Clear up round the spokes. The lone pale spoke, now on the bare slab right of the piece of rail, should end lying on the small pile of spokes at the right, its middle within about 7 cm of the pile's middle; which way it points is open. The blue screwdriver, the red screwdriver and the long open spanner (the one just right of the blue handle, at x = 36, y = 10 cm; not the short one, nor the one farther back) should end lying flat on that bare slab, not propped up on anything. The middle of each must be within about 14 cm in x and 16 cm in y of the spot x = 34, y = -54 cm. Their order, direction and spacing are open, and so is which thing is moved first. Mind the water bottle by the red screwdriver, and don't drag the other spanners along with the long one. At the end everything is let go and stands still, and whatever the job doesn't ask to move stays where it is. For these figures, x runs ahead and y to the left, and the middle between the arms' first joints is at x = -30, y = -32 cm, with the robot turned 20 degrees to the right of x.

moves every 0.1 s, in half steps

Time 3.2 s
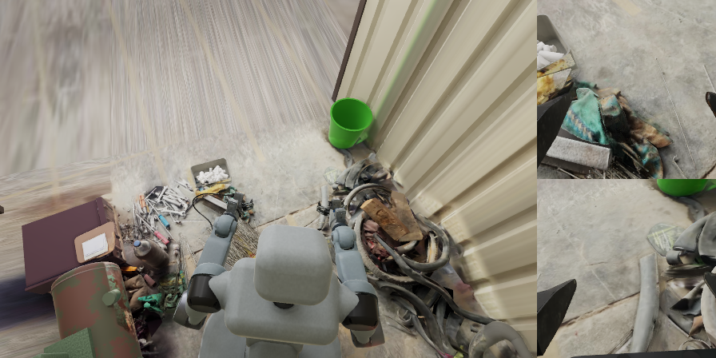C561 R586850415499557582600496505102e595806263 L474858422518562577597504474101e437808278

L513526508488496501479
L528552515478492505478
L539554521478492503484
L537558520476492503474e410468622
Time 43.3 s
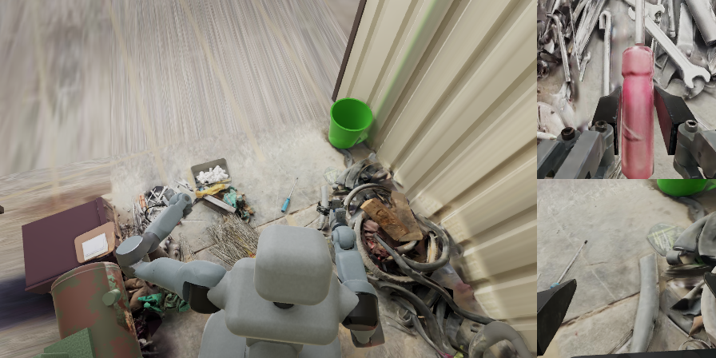C561 R586850415499557582600496505101e595806263 L380882402461591517574520565025e390766316

L576496515500516500490
L576496515500516500490
L579494518502518498490
L575492519502518500490
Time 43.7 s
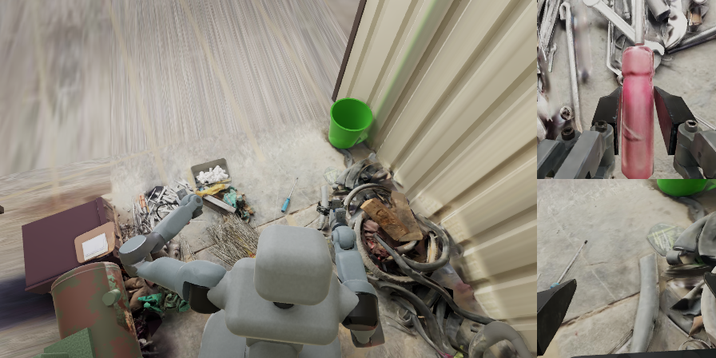C561 R586850415499557582600496505101e595806263 L395882405463591521581520556025e392768317

L575492517500516500490
L579494516500516500490
L575492519502516500490e517522506
L577492517500516500490e519524506
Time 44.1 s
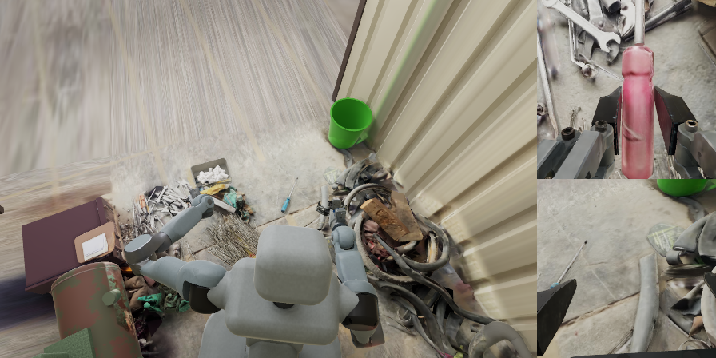C561 R586850415499557582600496505101e595806263 L409881407465590525586520546025e395771319

L576494515500516498490
L575494517502516498490
L573492519502516500490
L577492517500518500490
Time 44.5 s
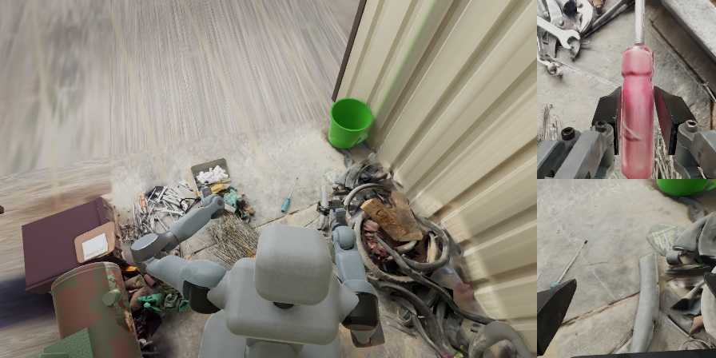C561 R586850415499557582600496505101e595806263 L422880409469591528590520538025e398774321

L577492517500518500490
L573490517502516500490
L575492517502516500490
L573492517500516500490
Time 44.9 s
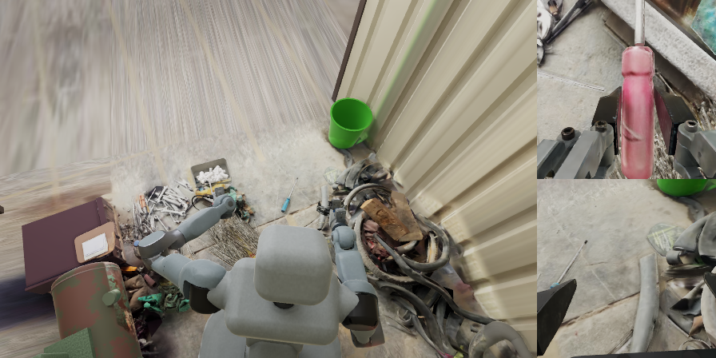C561 R586850415499557582600496505101e595806263 L438880412473591532595520525025e403777325

L575492519500516500490
L573492521502516500490
L571494519502516500490
L569498520500516500490
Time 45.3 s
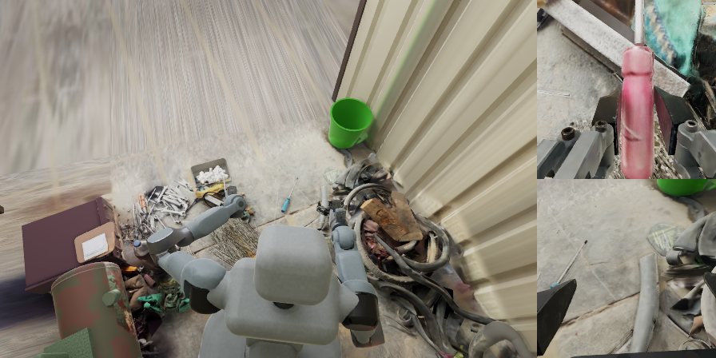C561 R586850415499557582600496505101e595806263 L453879415477591535597519514025e409780329

L571498521500516500490
L571498521502514500490
L569502522502514500490
L569504524500516500490
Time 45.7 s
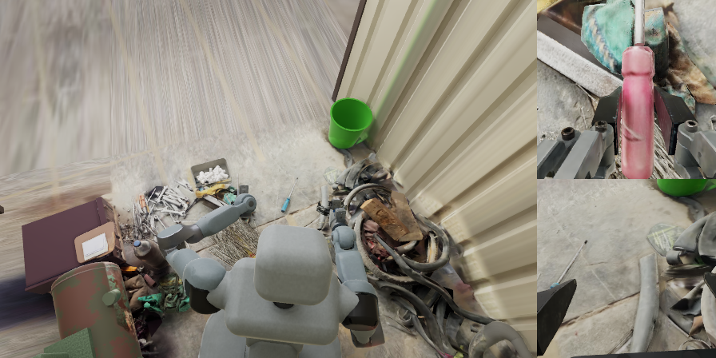C561 R586850415499557582600496505101e595806263 L468880418481591537598519503025e417783335

L567504524500516502490e537494542
L566504526502514502490e538490544
L566506528502516502490
L564508526500516500490
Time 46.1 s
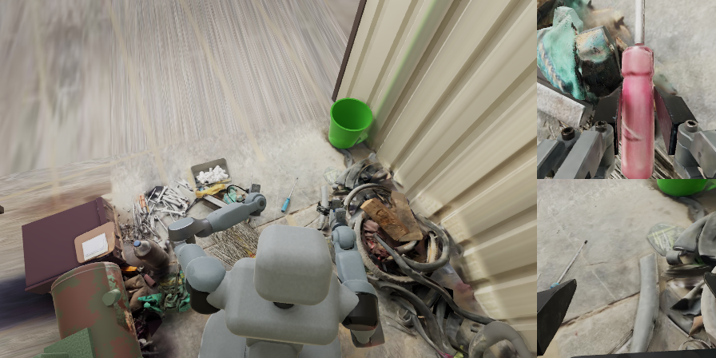C561 R586850415499557582600496505101e595806263 L482882422485591539598519492025e425783342

L564510526500514500490
L562510531502514502490
L564512528502514502490e549486540
L562514527500514500490e550480542
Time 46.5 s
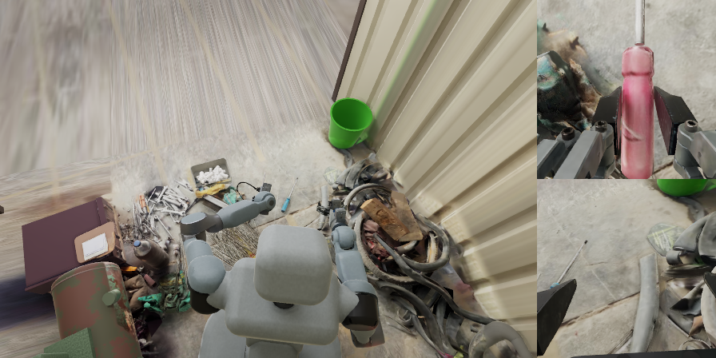C561 R586850415499557582600496505101e595806263 L496885426490591540597519482025e435783348

L559512533502514502490
L556512531502514502490
L556526525500514502490
L550536528500512502490e568490526
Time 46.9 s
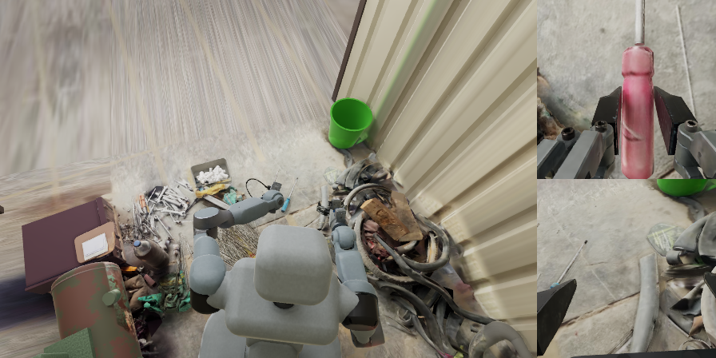C561 R586850415499557582600496505101e595806263 L507889431494591541594519473025e445782352

L541538525500510502490e565488524
L517518522502504504490
L504520518502502504490
L508526515
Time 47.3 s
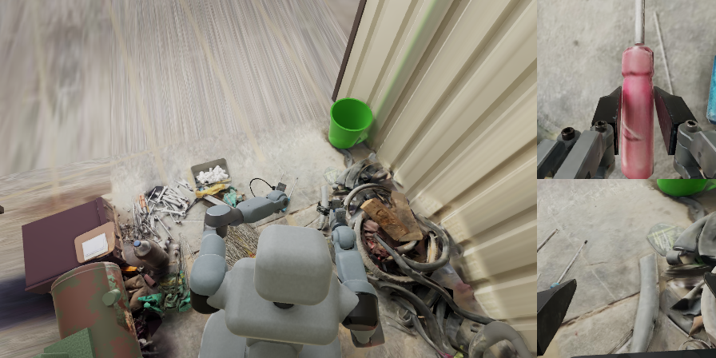C561 R586850415499557582600496505101e595806263 L514896434496591542593519468025e456781355

L511528509500502500490
L507526507
L501520506502502502490e525494505
L503514506e521492507
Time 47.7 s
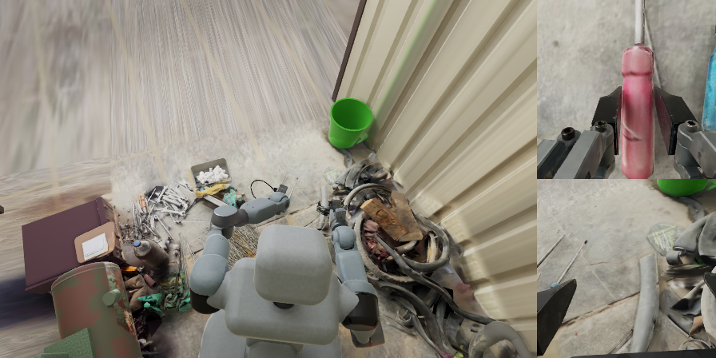C561 R586850415499557582600496505101e595806263 L516901434497591541592518467025e461781355

L503510510
L505506511
L503504510
L499508506
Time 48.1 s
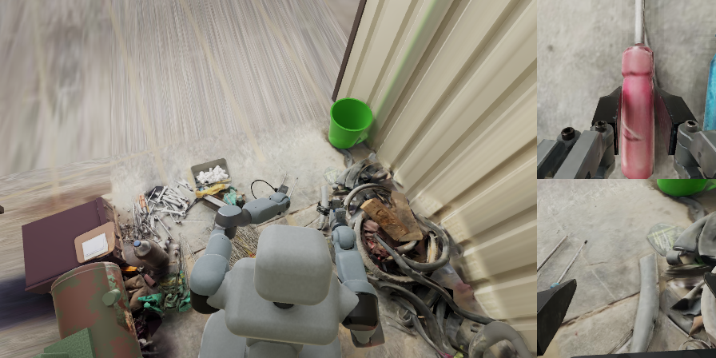C561 R586850415499557582600496505101e595806263 L517903435496591542592519466025e464781355

L498510502
L500506500
hold
L502498504
